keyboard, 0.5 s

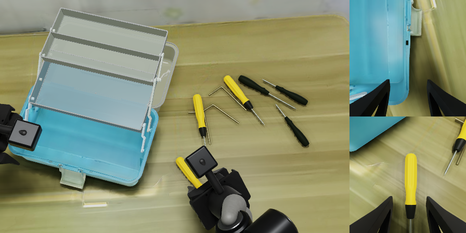R 50 837 204, -38 77 51, 81 0 59, 39. L -293 775 255, 32 94 -9, -25 -1 -97, 45. Camera 879, 0 92 38, 100 0 0

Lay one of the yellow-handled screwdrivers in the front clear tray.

R> a5 f6 w5 x1 L> d1 f6 w1
